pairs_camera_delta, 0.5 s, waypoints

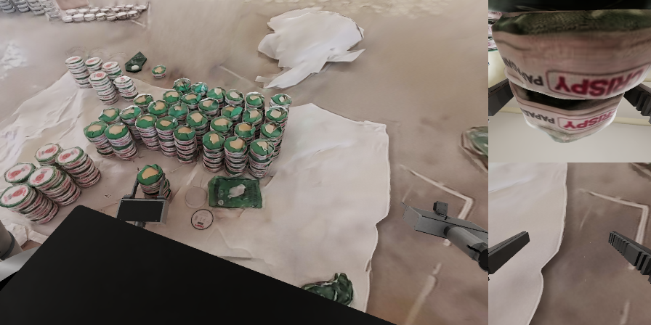R 565 150 749, 25 -14 96, 95 24 -21, 92. L -347 51 866, 3 -89 45, -100 -2 3, 86. Base. Head 20 52. Camera 848, -1 -62 -78

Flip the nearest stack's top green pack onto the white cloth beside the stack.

R: position x=+0 y=+0 z=+0 rotation rx=-0.1 ry=+0.0 rz=+0.1 | L: position x=+0 y=-5 z=-9 rotation rx=-0.2 ry=+0.1 rz=+0.1 grip=-40 | base forward=+0 left=+0 turn_left=+0.0 | head pan=-0.1 tilt=+0.0
